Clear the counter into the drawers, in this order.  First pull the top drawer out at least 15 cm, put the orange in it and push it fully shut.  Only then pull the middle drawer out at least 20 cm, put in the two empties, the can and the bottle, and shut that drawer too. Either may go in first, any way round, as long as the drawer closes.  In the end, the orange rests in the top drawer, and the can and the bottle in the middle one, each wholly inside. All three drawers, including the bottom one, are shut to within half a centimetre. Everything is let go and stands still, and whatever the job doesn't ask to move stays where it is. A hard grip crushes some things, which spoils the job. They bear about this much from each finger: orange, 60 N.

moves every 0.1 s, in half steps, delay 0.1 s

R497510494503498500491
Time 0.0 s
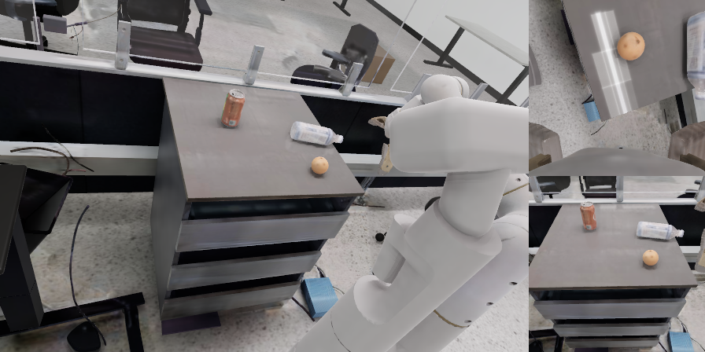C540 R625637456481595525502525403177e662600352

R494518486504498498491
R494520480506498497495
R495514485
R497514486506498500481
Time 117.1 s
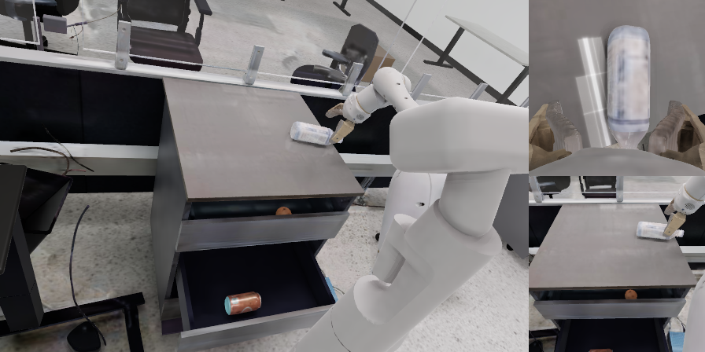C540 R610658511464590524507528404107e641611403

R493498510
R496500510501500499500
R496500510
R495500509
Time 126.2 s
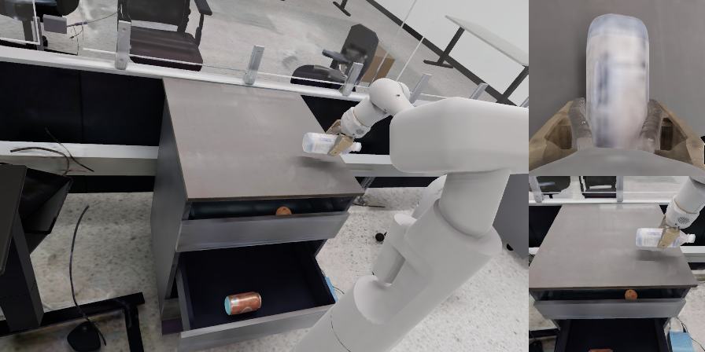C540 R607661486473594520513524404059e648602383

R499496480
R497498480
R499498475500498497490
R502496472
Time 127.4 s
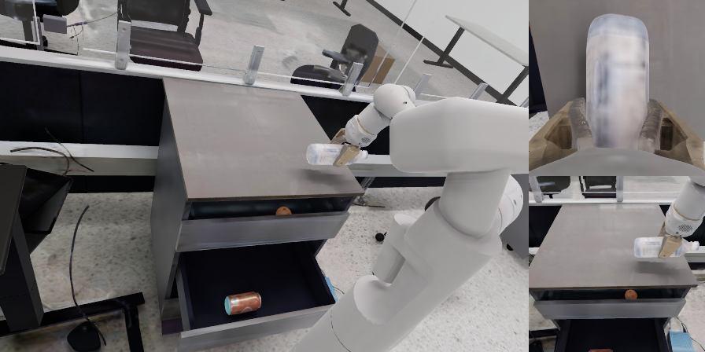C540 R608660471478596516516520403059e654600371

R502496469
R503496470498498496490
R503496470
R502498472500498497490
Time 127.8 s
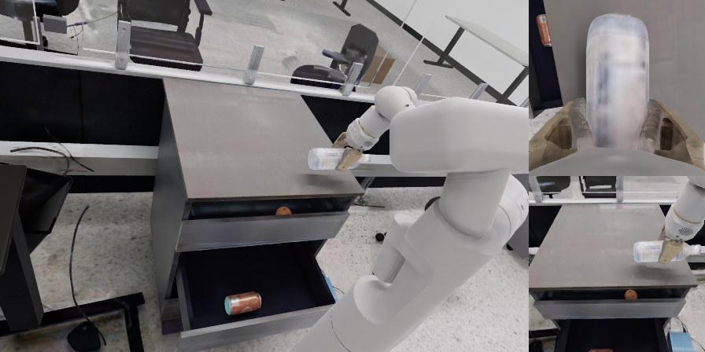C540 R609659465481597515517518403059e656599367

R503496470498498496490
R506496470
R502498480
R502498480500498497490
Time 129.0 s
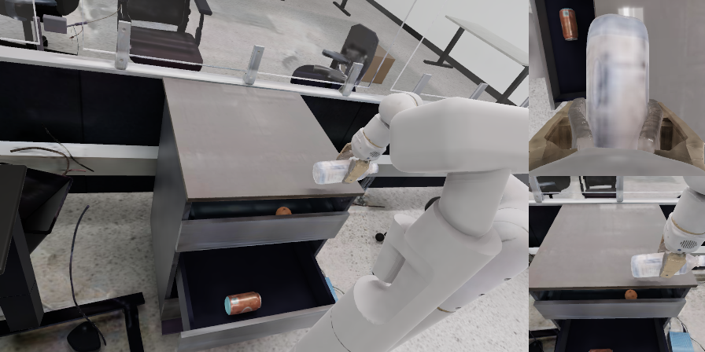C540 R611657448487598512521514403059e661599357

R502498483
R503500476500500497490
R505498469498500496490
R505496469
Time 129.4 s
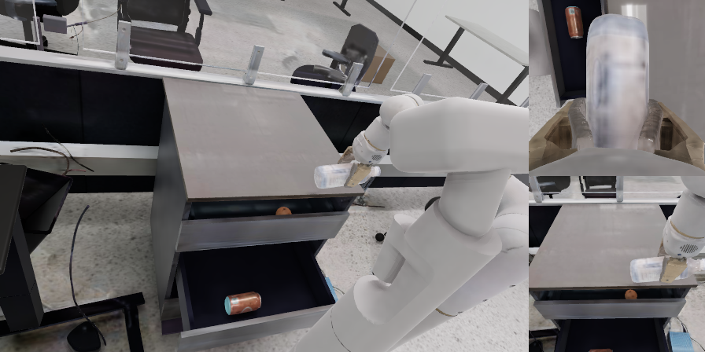C540 R611657444489599511522513403059e662599354

R503496470500498497490
R503498470498498496490
R503498470
R503498470498498496490
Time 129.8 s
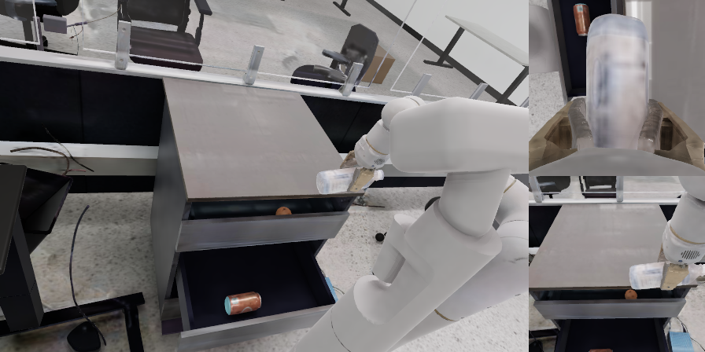C540 R612657438491599510523512403059e663600350

R504498479
R502502480
R502506474498500496490
R503508470
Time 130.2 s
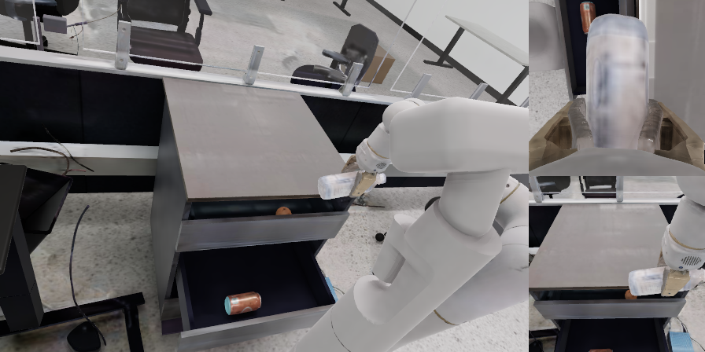C540 R612657433493599509524510403059e664600347

R503508470498498496490
R503508470498498496490
R503508470498498496490e495496476
R503508470498498496490e495496476
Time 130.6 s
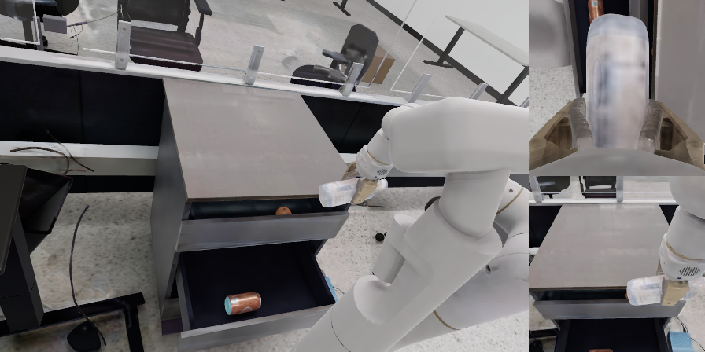C540 R612658427496600508526509404059e665600343

R506510473497500494490
R504518479
R501522484
R501526487
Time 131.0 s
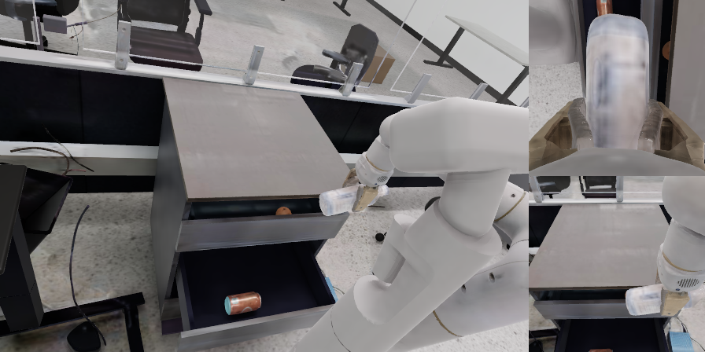C540 R613661423498600506527507404059e665600340

R500528486
R500528486
R501526487
R501526487499500499490
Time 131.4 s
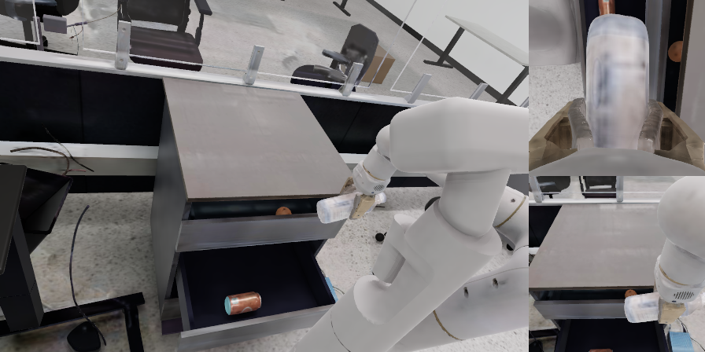C540 R613667420498600506527507404059e666600338

R501526487
R498528493
R500528497
R499530499e490496496
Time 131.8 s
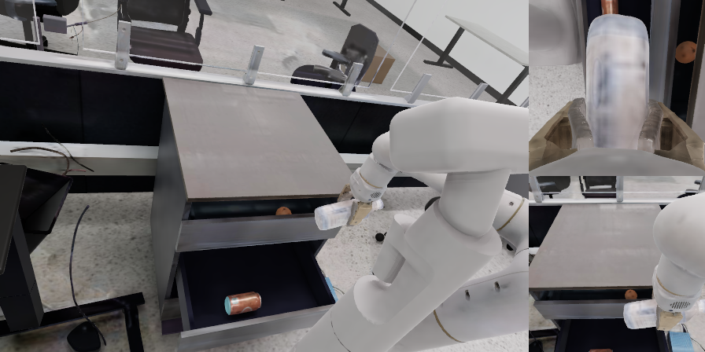C540 R613672419499600506527506404059e665600336

R499530499e489494498
R504534498
R503534500500500497490
R500534500
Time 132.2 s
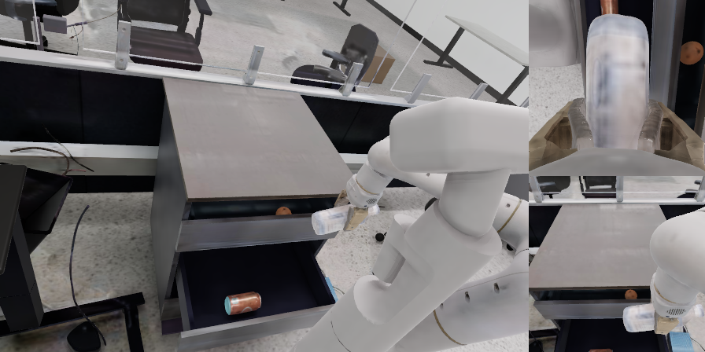C540 R613678418499600506527506404059e664600336

R499532501
R500522500
R500522500
R500528500
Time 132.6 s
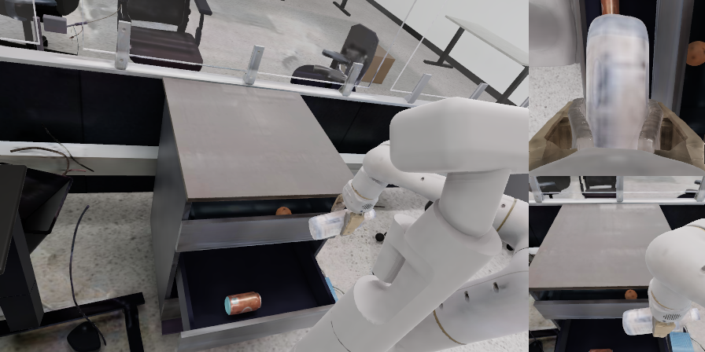C540 R613683418499600506527506404059e664600337

R500532500499500499490
R501532501
R500534503
R499534501
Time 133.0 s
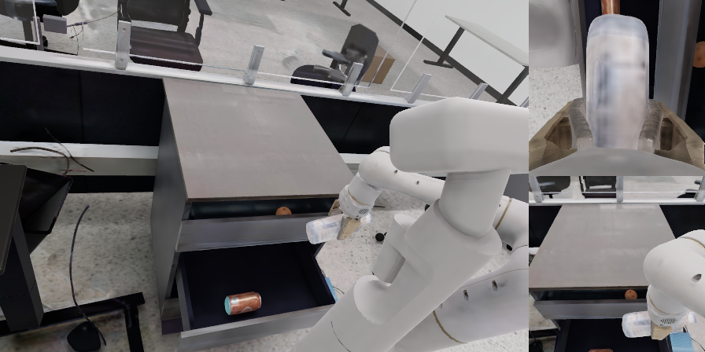C540 R613689418499600506527506404059e663599338

R500534500
R500532500499498499490
R501522501
R500522500
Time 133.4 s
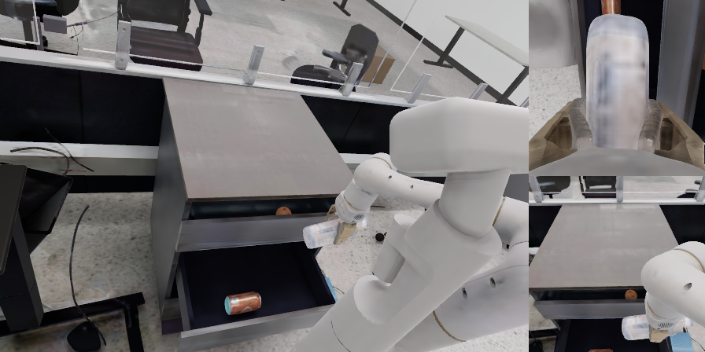C540 R613694418500600505527505404059e663599340

R499528501
R500534500
R500534500500500497490
R500532500
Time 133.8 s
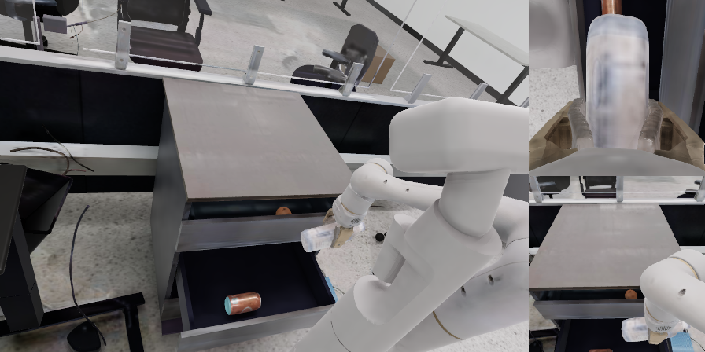C540 R613699418500600505527505404059e662599341

R497532500
R499534501
R499534501
R499522499
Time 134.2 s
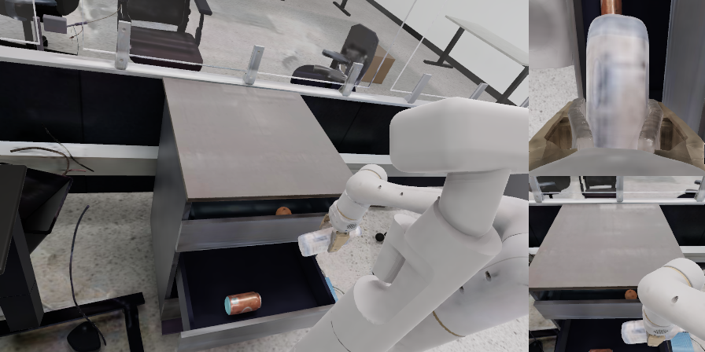C540 R613705418500600505527505404059e661599344

R499522499
R499528501499498499490
R499534501
R497534500
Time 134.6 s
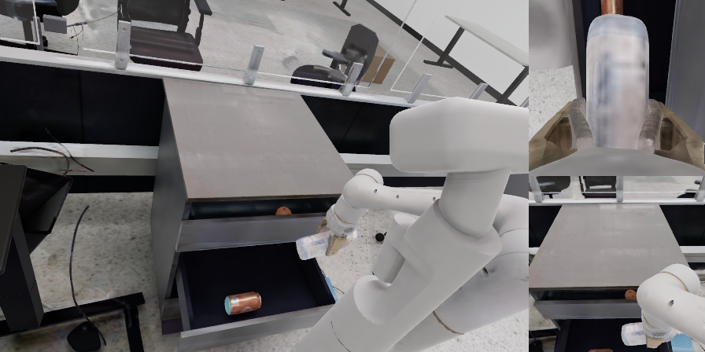C540 R613710419501600505528504404059e660599347

R499534499
R499532499
R497532500
R497534500
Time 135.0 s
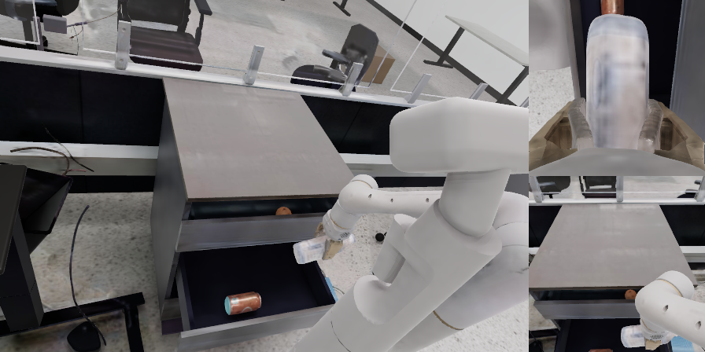C540 R612716418501600505528504404059e659598350

R499524499
R499522499498498496490
R499528501
R497534500
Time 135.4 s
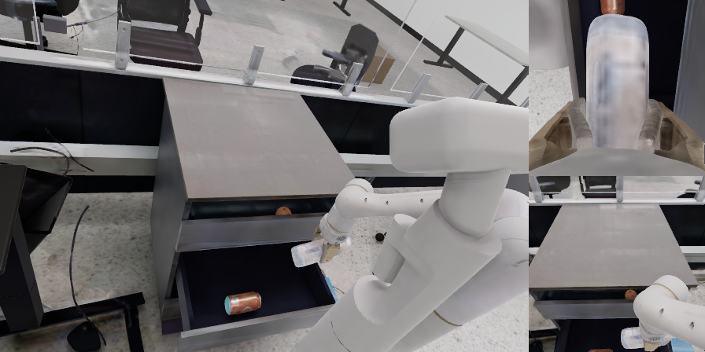C540 R612721419502600505528504404059e658598354

R499534499
R499532499
R499534499
R499534499
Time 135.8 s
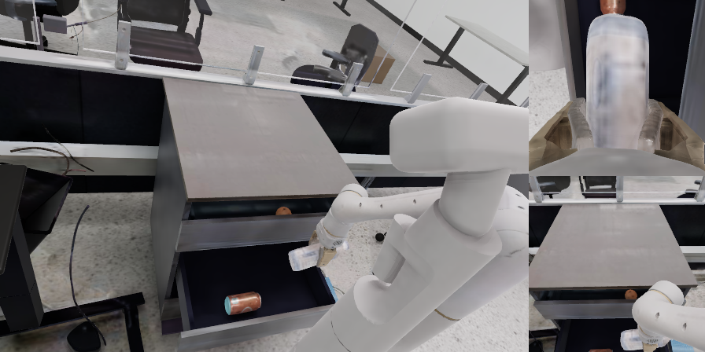C540 R612727419502600505528504404059e656599358

R499534499
R499522499
R497522497
R499528499
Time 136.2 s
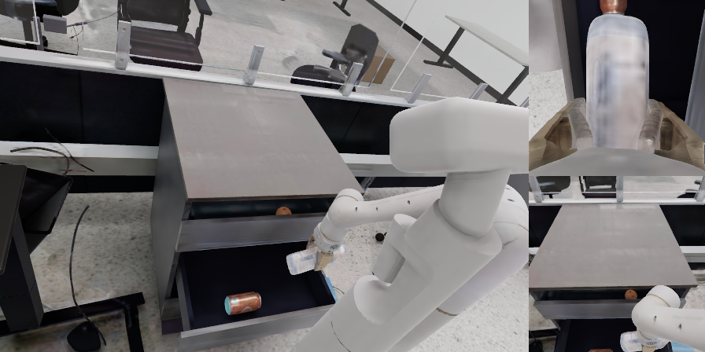C540 R612731419502600505528504404059e655599363

R499534499
R499534499
R497534497
R497534497497498497490
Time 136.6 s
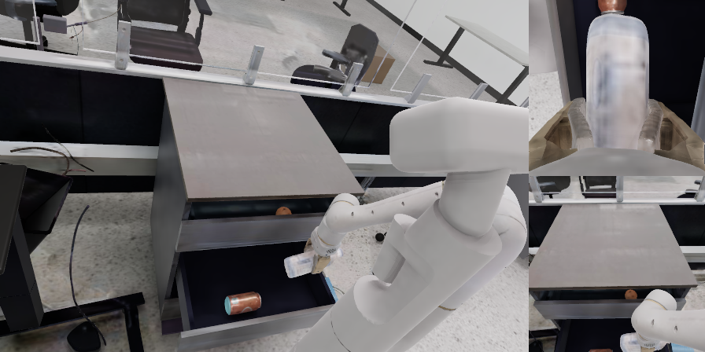C540 R612737419502600505528504404059e653600368

R499532499
R499534499
R500524497
R500522497
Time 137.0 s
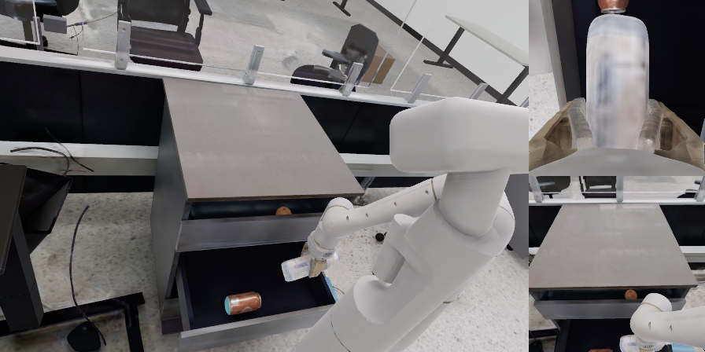C540 R612743419504600504528503404059e650601374

R499528499
R500534497
R498534496
R497532497
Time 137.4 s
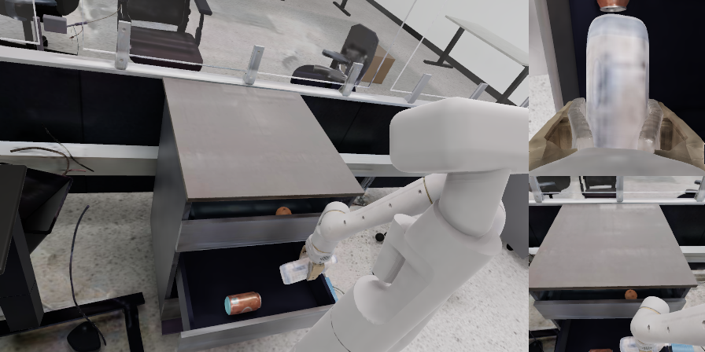C540 R612748419503600504528503404059e648602379

R497534497
R498534496
R501534496
R500522497
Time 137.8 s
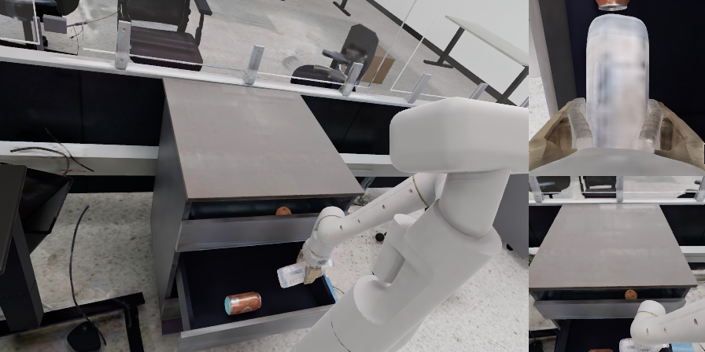C540 R611754419503600504528503404059e645603385

R500524497
R499528499
R501534496
R501534496497498500490
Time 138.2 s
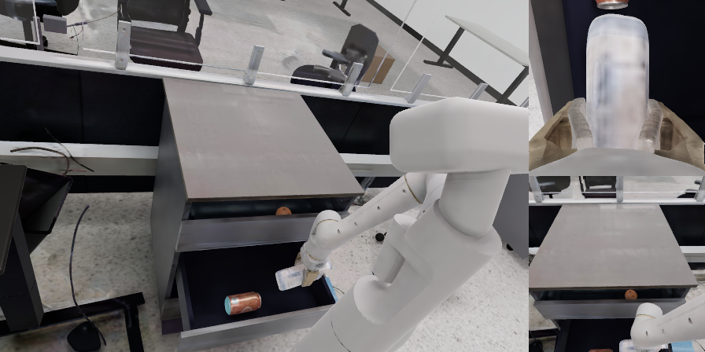C540 R611759419503600504528503404059e642606390

R500534494e494520536
R498534496e494522536
R501534496496500502490
R501522496
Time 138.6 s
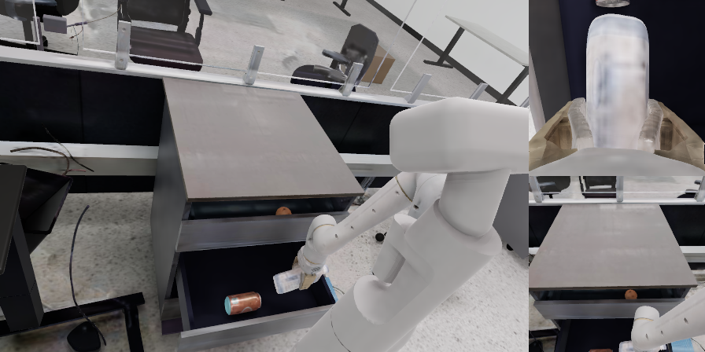C540 R611765419503600503529502404059e641609396

R501522496497500506490
R500528497498500511490
R504532496493500513490
R504532496493502513490
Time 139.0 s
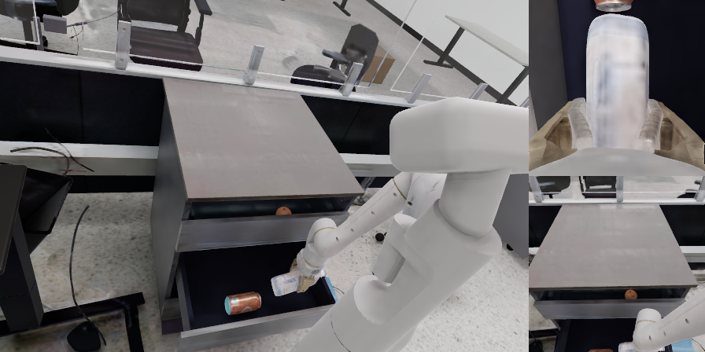C540 R611769419496600501530502405059e641612401

R501534496495502511490
R501532496495500511490
R503532494493500513490
R504532496495502514490
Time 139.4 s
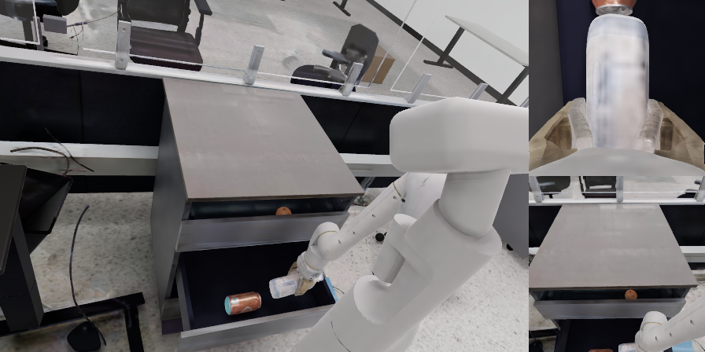C540 R610775419487599498530502405059e643616406

R504534496495502514490
R503534494493502513490
R503532494495500511490
R501526496496500510490
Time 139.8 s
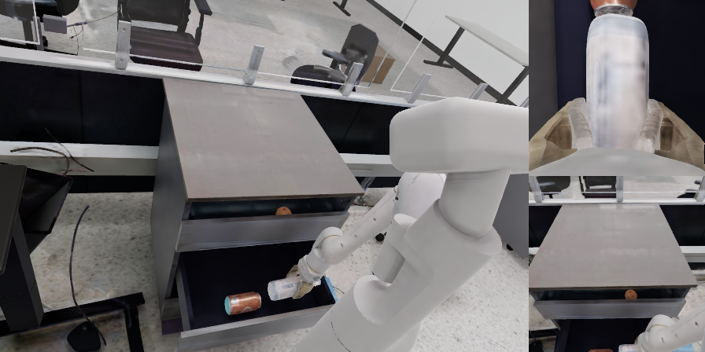C540 R610781419477597495529502404059e645622410

R503524494496502510490
R501524496496502510490
R501524496495500509490
R501524496495500509490
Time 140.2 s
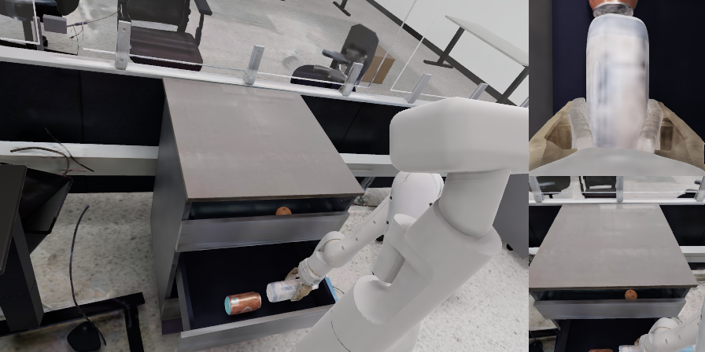C540 R610785419470595494528502404059e645626415

R497522494496498507490e469520534
R501514493e486514517
R500512494
R498512496
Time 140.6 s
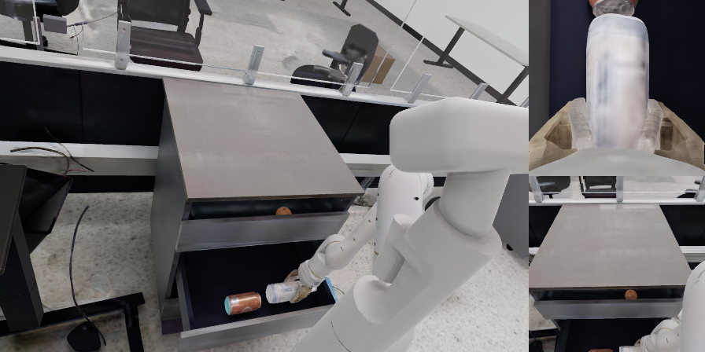C540 R610787419467594492529502404059e642629419

R501514496
R501514496
R501512496
R501512496
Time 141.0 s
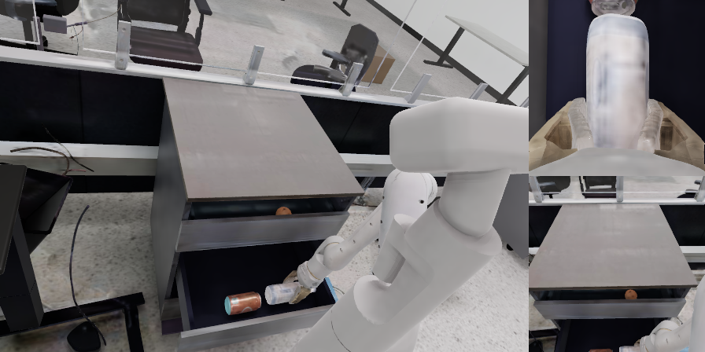C540 R610790419467594492529502404059e647631418

R501510496
R500510494
R498510496
R500512497
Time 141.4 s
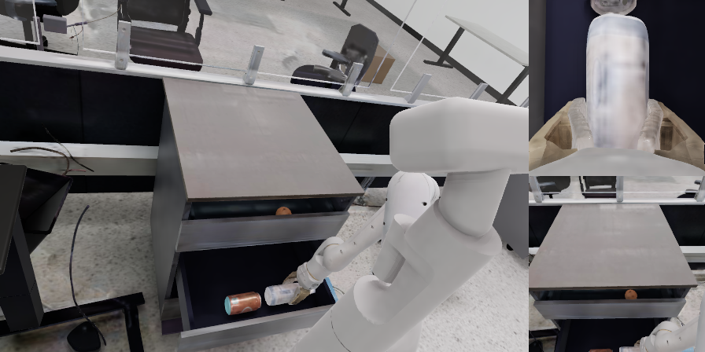C540 R610791419467594492529502404059e651634418

R500512497
R500512494
R500512494
R500512494
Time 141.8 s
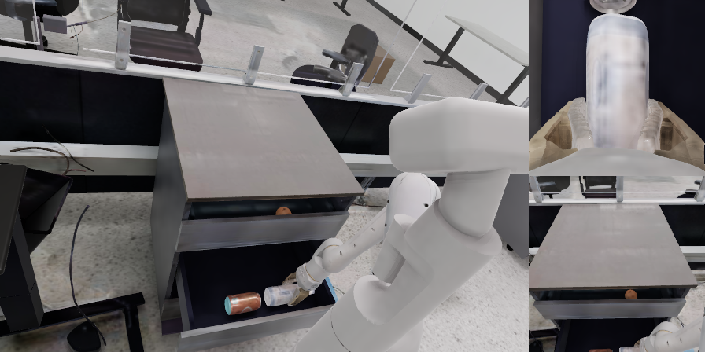C540 R610793419467594492529502404059e653636419

R498508496499500501534
R500504497499500501534
R500502497500500500529
R498502496500500500509
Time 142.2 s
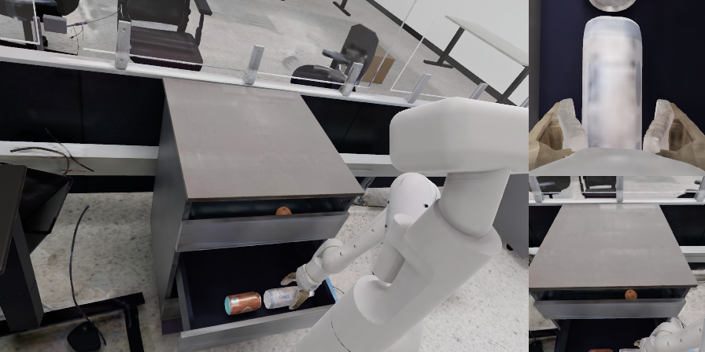C540 R610794419467594492529502404091e654637419

R498502496
R498502496
R500502497
hold
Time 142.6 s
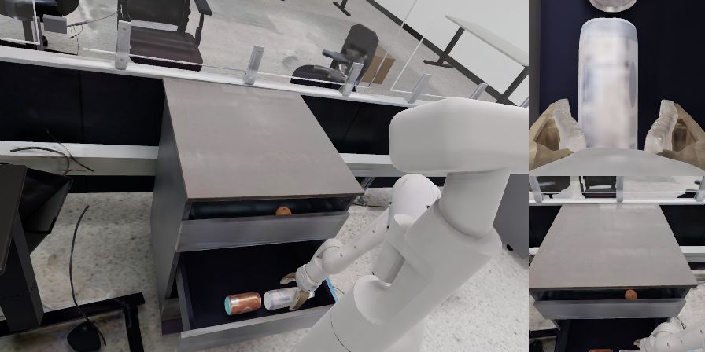C540 R610794419467594492528502404092e655637418

R498502496
R498502496
R498502496
hold
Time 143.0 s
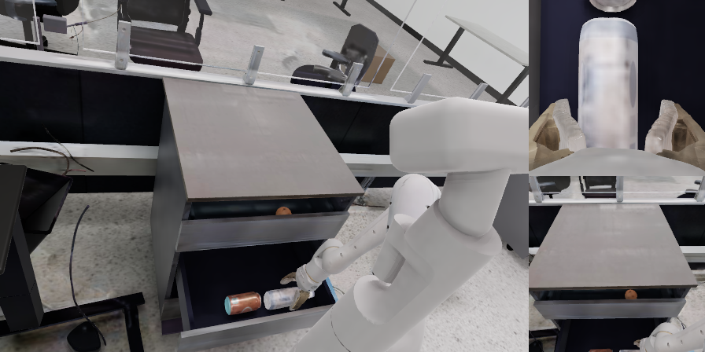C540 R610794418467594492528502404092e656637417

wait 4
Re490498505
R500488500503500494500e511490486
R499476499505498489500
R500466503508500488500
R501472501507500490500
